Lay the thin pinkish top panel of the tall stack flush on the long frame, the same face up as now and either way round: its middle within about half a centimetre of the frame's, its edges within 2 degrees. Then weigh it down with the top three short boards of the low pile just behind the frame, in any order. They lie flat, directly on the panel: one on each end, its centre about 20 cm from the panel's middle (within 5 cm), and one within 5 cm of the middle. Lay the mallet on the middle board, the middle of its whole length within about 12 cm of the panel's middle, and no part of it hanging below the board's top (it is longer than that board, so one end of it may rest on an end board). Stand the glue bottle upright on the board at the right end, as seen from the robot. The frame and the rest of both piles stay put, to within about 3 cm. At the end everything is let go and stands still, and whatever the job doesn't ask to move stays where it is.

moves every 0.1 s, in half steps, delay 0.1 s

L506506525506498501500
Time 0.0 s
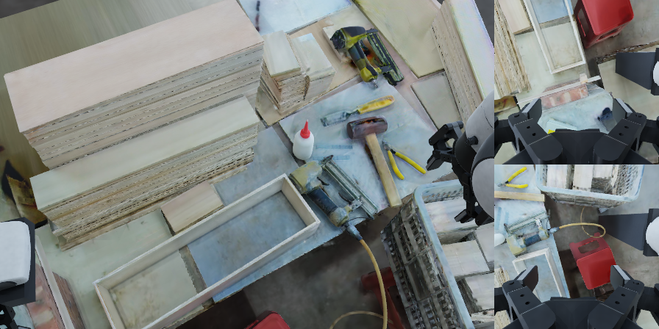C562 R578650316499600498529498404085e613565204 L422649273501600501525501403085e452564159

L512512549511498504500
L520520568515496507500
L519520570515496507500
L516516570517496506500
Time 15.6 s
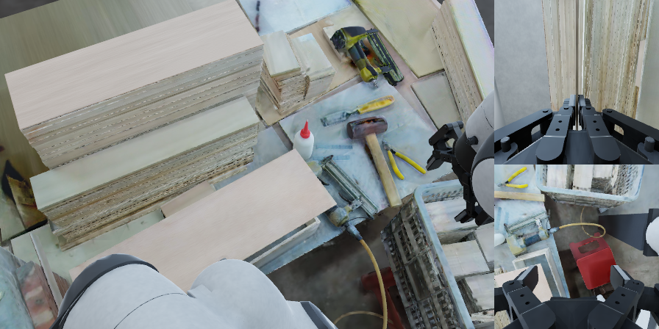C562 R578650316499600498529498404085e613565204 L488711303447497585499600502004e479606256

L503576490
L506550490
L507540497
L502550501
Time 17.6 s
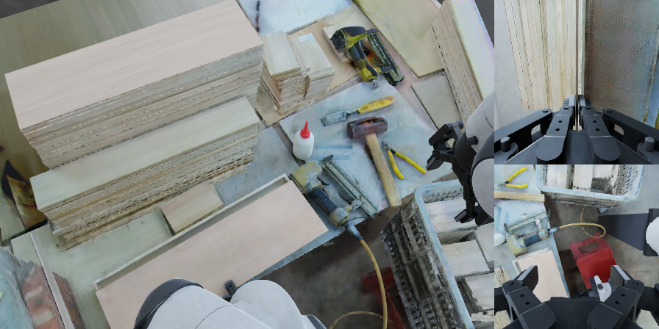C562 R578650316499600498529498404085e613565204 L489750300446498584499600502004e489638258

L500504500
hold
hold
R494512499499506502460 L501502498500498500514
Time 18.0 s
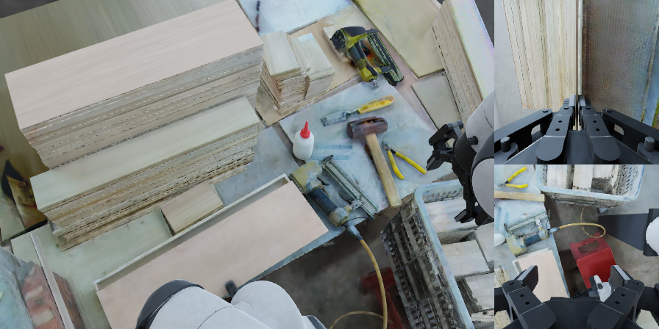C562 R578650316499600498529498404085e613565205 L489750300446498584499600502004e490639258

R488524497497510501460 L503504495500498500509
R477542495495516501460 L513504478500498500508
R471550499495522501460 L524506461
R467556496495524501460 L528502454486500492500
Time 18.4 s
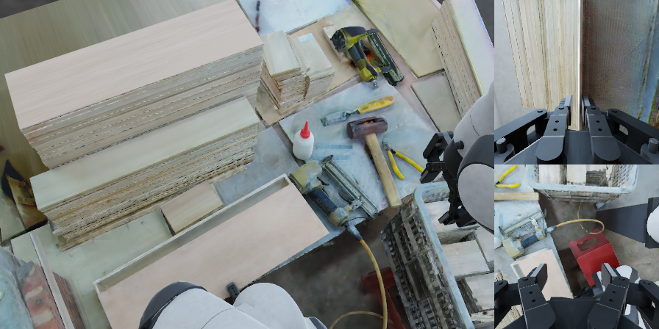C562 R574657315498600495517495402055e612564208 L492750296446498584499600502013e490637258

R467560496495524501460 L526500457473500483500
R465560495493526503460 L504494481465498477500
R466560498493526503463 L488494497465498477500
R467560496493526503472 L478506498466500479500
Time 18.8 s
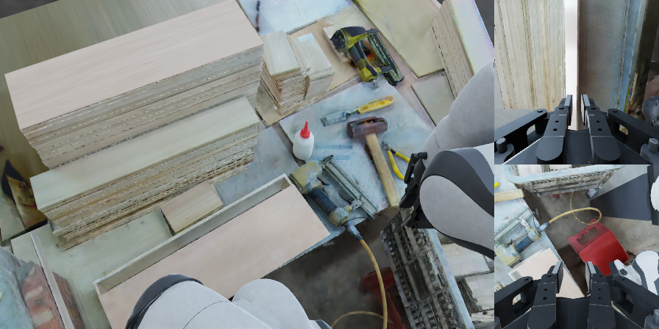C562 R568669314495599491498490400019e608561216 L495750290447524581513597480013e485627259

R465560495493526503481 L479506488466502479500
R465560495493526503490 L480502483467502478500
R465560495493526503500 L474498484467500478500
R465560495493526503500 L467500485466500479500
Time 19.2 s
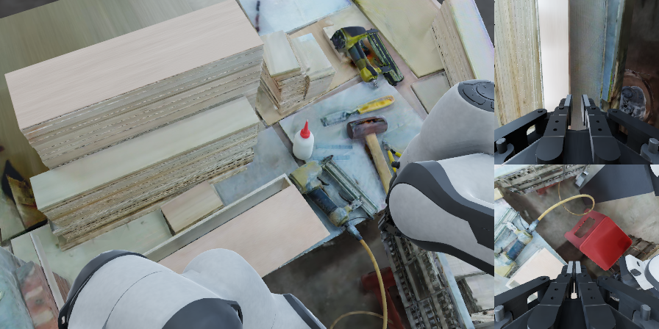C562 R561682313491599487478485404001e604558226 L490751287453550572528586458013e470613263

R464560494493526503500 L466502482466500479500
R464560494493526503499 L466500479467500478500
R464560494493526503499 L466498479467502478500
R465560495495526501499 L464500478467502478500
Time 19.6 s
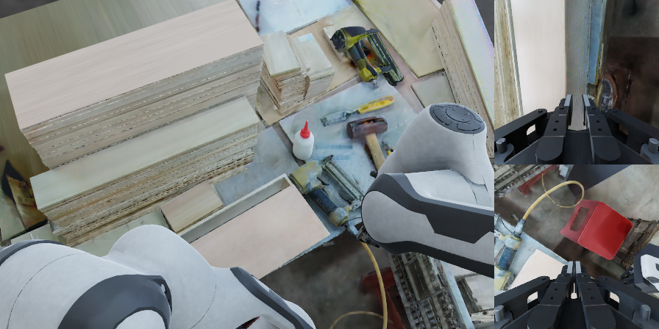C562 R554694312486598484460479411001e599557239 L483752283463573557540568439013e453602263

R465560495495524501499 L463500480469500479500
R463560496493524503499 L467500480469500479500
R464560497492526505499 L469500481467502478500
R464560497493526503499 L471500482467502478500
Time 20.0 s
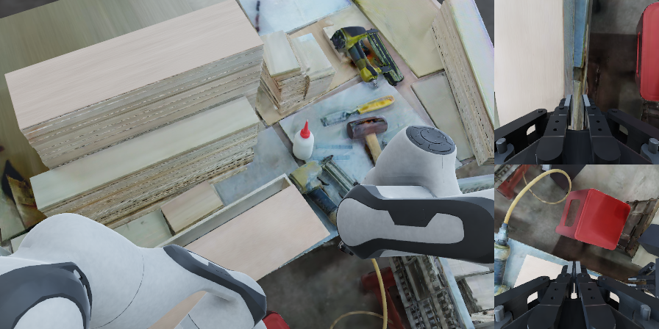C562 R547707310481597482444474421001e593559253 L476752279476590537549545425013e436595259

R463560496493526503499 L471500482467500478500
R461562495493526503499 L479500485469500479500
R463562496493524503499 L486500489470500480500
R475542499497514501499 L491500495481500489500
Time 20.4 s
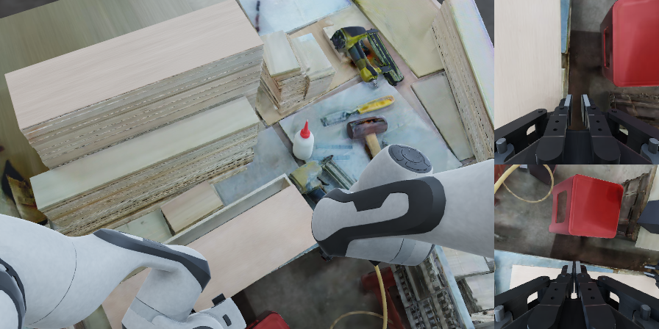C562 R540720309476595481430470435001e586564266 L471752276491598515554518418013e425593257

R472540500499512502499 L496500495479500488500
R469548498496516502499 L502500492474500484500
R473548495496512502499 L498500499479500485500
R472552500497510501499 L493502500491540495500
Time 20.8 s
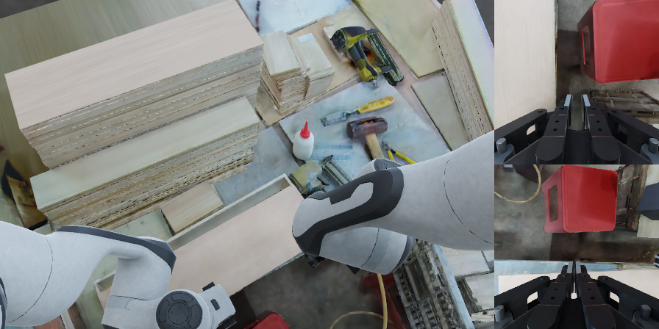C562 R535729308474595481425468442001e580571276 L470752276500600501555501417013e422593256

R468548502499512502499 L506500494498580499500
R472544497499508502499 L508500498500562500500
R473552498499506502499 L500498504500560500500
R468550502499506502499 L495500501498582499500
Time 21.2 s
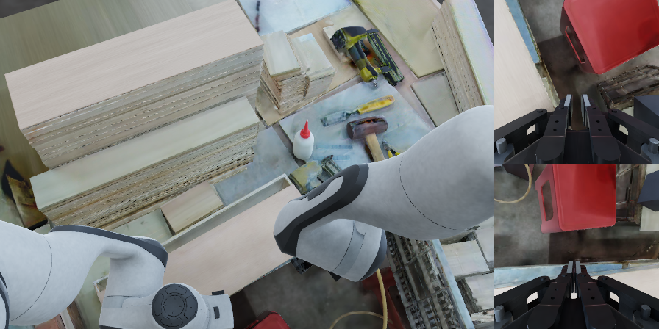C562 R530738307472594482421467448001e575579287 L471752275500600501505501400013e422593256

R471544501 L498500499498560499500
R472548497 L500498500498564499500
R469546498 L502498501500594500500
R469546498 L500498500498604499500
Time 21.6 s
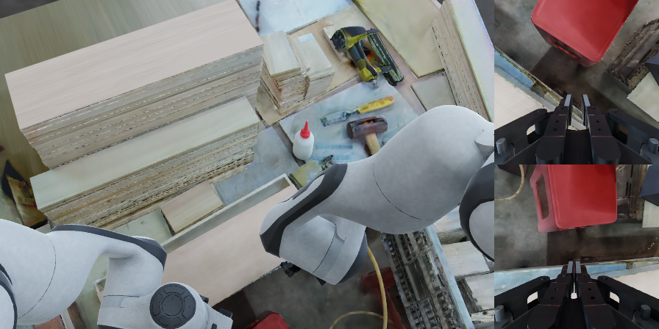C562 R523748307472594482421466449001e572588294 L471752275500600500447500415013e424593256

R477542500 L498500499498604499500
R482516515 L490500513498560499500
R479502527 L482500526500514500500
R477498535 L477498538
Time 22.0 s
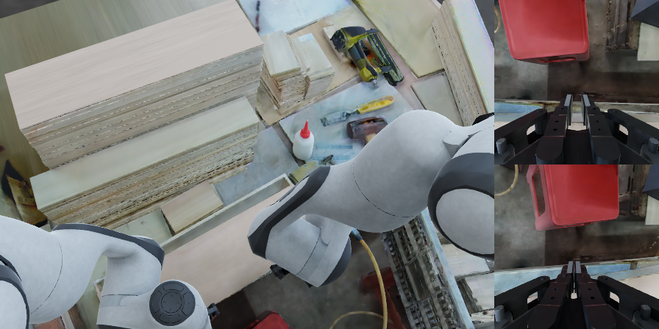C562 R519753310471594482421466449001e568594297 L469752278499600500415499447013e426592256

R477498535 L479498534
R479500531 L480498533
R482502529 L482500529
R489502519 L489500519
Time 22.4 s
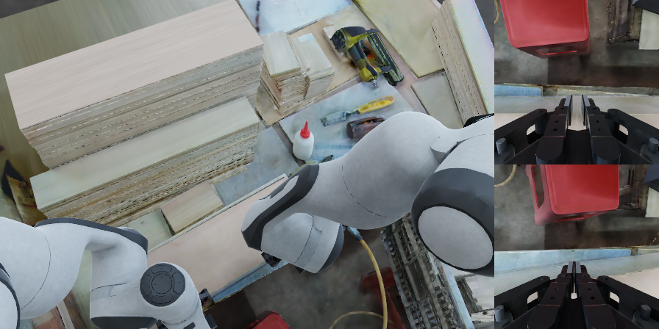C562 R515753316471594482421466449001e565594295 L464752285499600500415499447013e424592256

R492504514 L494502510
R495504504 L500502504
R496502502 L500502504
R502494497 L504494498
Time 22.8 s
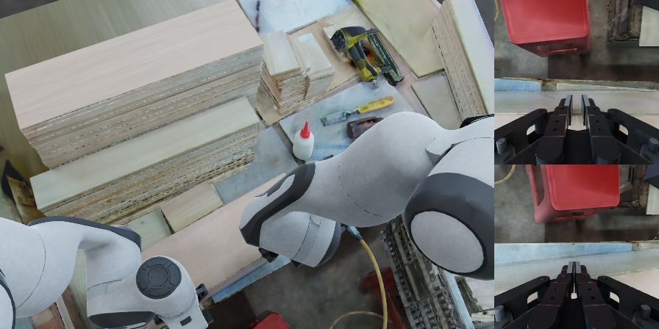C562 R514753318472594482421466449001e564594294 L463752286500600500415500447013e423592255

R506488490 L508488491
R509452485 L508450486
R508420484 L508418486
R503436490 L501438491
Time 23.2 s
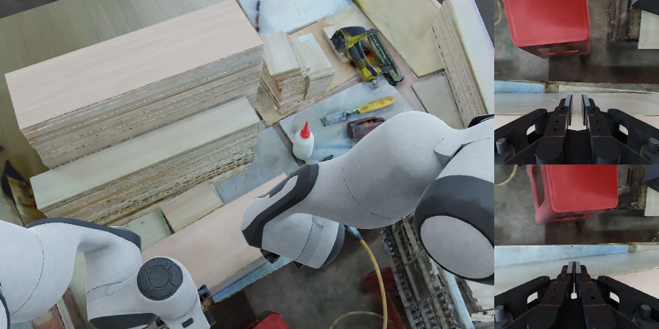C562 R515744316471594482421466449001e565590292 L465743285500600500415500447013e424588252

R504480493 L498482492
R505518499 L505514496
R502512504 L502508501
R498496503 L498496503
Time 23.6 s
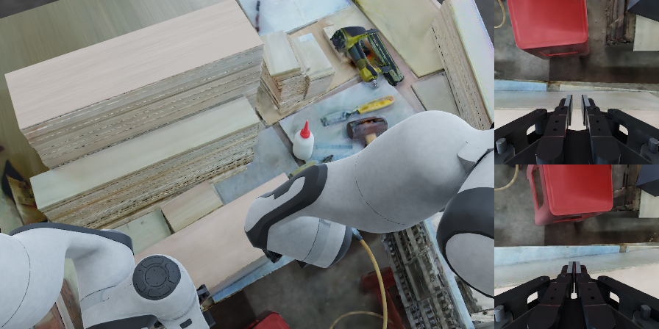C562 R515742315472594482421466449001e566585288 L465741283500600499415500447013e424583248

hold
hold
hold
hold
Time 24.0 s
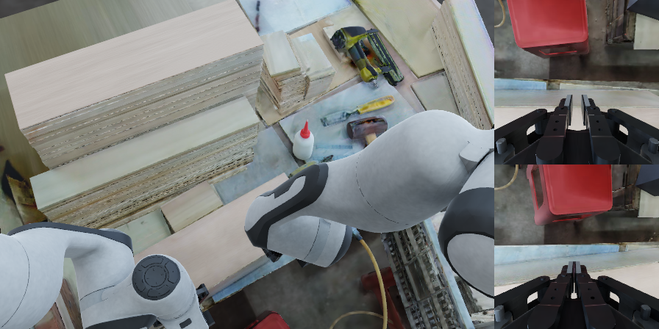C562 R515742315472594482421466449001e567585288 L465741283500600500415500447013e424583248

hold
R486500520 L492500521502500497487
R476500537501500503499 L485500540504500493487
R465502554502500504499 L474504559506500490490
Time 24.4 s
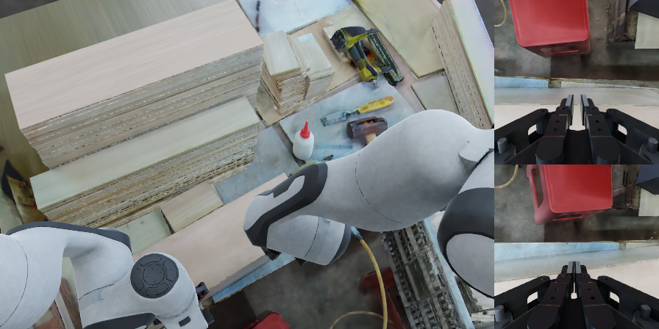C562 R513741319471594482421466449001e566586288 L464740288502600502416502446002e422584248

R467506559505500503499 L472506562506500490500
R469504551 L478506557507500492500
R466502549503500502499 L479502558506500494500
R465502554 L481502559507502492499
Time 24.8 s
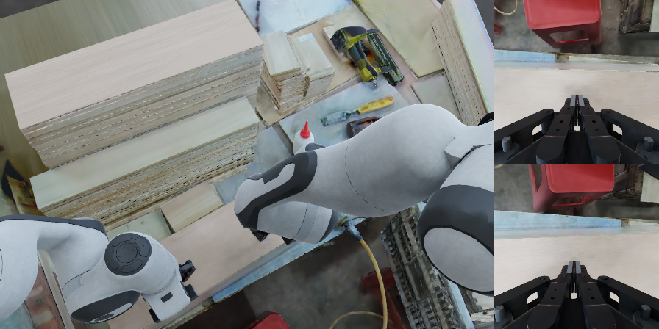C562 R506741330469594485422466448001e563590290 L458741300508599507416510446001e416588249

R465504558503500502499 L476504563508500491499
R463504557503498502499 L473506561506500490499
R464504555505498503499 L477504561505502491499
R465502554 L478500564507500492499
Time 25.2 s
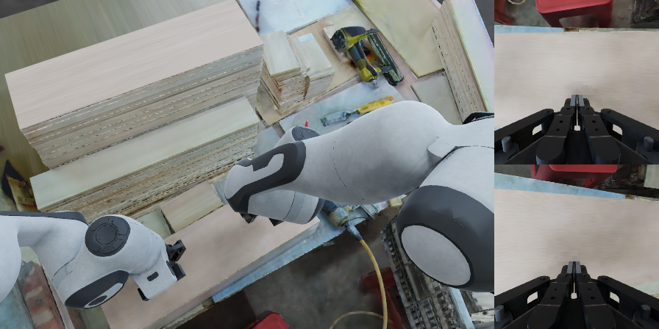C562 R498741342467594488423466446001e561595292 L453741313514598512417519447001e410593250

R466502556503500502499 L476502563507500492499
R462502559 L479504562506502490499
R462504554503500502499 L476504563506500490499
R464510555503498502499 L473510561507500492499
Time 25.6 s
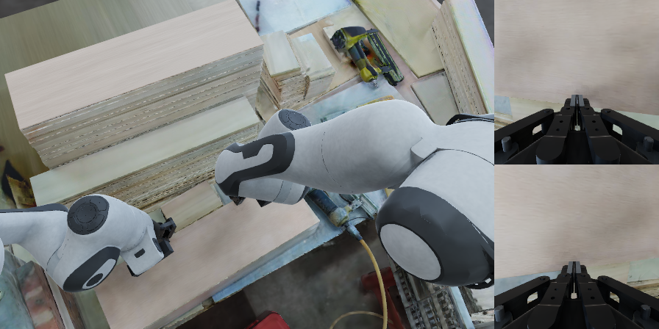C562 R491741354466593490423466445001e558601295 L447741326520596518419527448001e402600250

R465514558505500503499 L477514561507502492499
R465516554 L483516560505500491499
R469528540 L482530545503500495499
R477536526502498501499 L487536529
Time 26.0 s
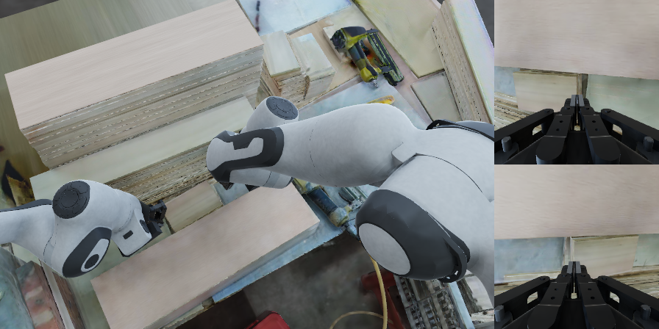C562 R484745364464593493424466445001e555610298 L442744338525594522420533449001e396609251

R485538521 L497536524501502498499
R487530518 L497530524
R487518513 L491524515
R492516509 L495520509
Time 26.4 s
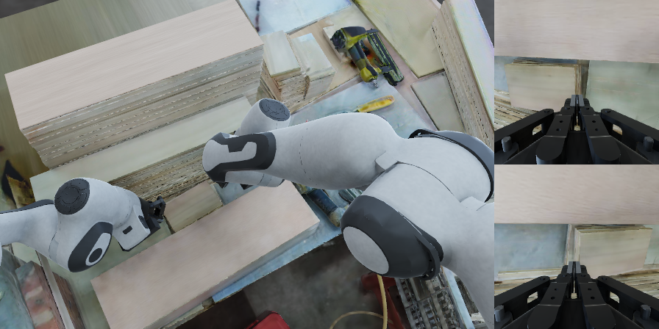C562 R481751368463593493424466444001e553618300 L441751342526594522420534450001e395616253

R497516505 L499516506
R498516503 L499518506
R496514502 L499518506
R495514504 L500518504
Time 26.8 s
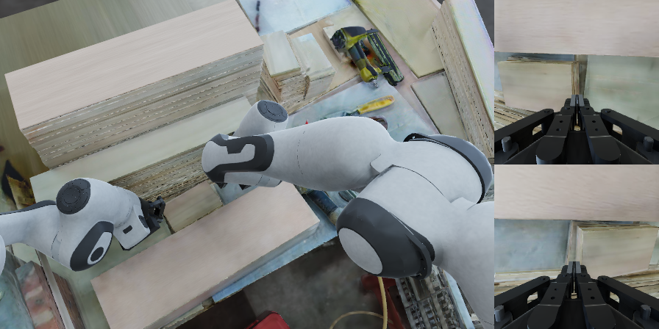C562 R481754369464593493424466444001e553621300 L441754343526594522420534450001e395619254

R493516503 L500516504
R496512502 L500512504
R497504501 L499508502
L499504502
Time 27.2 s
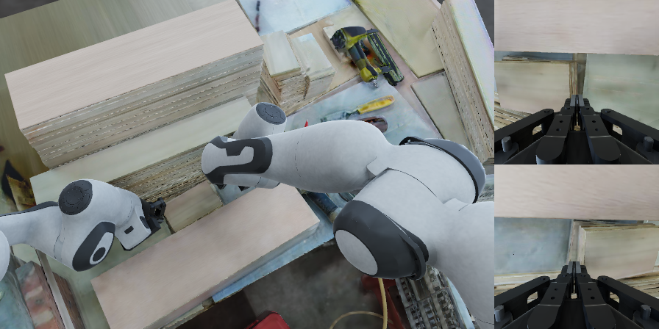C562 R480756369464593493424466444001e553623301 L441755343526594522420534450001e395621255

hold
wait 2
R497512498 L503514499501498498499
R493524496497498498499 L507522497
R493530496 L507528497
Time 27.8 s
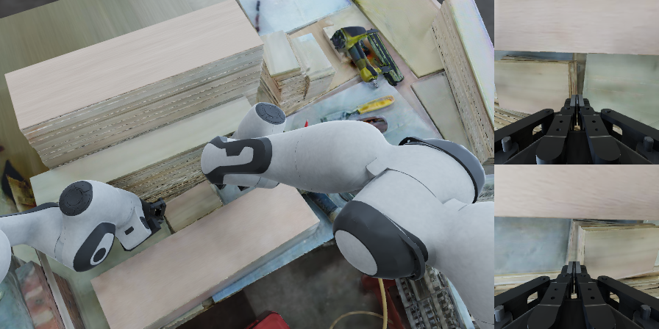C562 R480758368464593492425466444001e552625301 L441758343527594522421535449001e395622256

R493526500 L503524502
R495512501 L500512507
R494506499 L504504505
R490502497 L509500505
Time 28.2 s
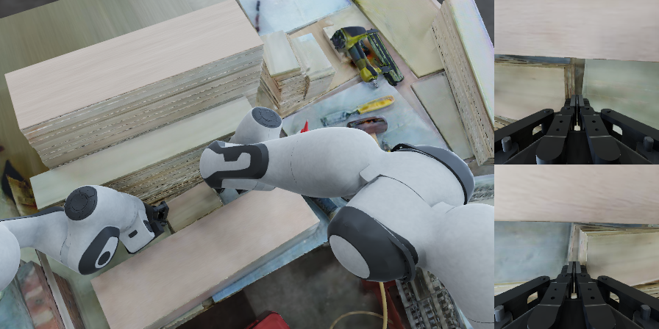C562 R479761368464593491425466444001e551628301 L442761343527594523421535449001e396625257

R489502496 L510500506
R489502496 L509500508
R488502493 L510500506
R488502493 L510498506
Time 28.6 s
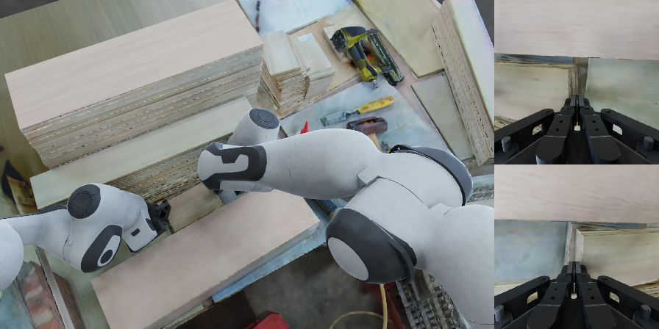C562 R478761367465593492424466444001e551628300 L443761344526594522421534449001e397625258

R488500493 L511498504
R489496491 L512492503
R490490489 L513488501
R492476486 L515474498
R494466482 L516462496
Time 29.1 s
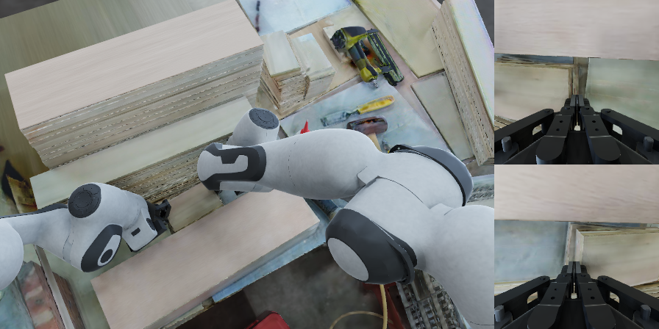C562 R478760367465593492424467444001e551626300 L443760344526594522421534449001e397622257

R493444484 L515440498
R491430488 L513426498
R490432485 L513428498
R494446480 L516440493
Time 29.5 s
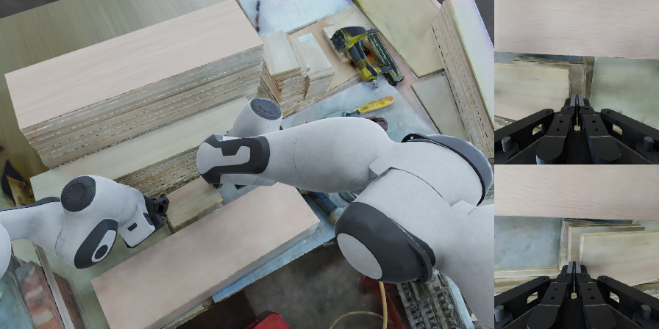C562 R479746367465593492424467444001e552617298 L443747343525594523421534449001e397615254

R494478482 L518472494
R491496488 L514488499
R489502491 L512498503
R488502493 L511496504
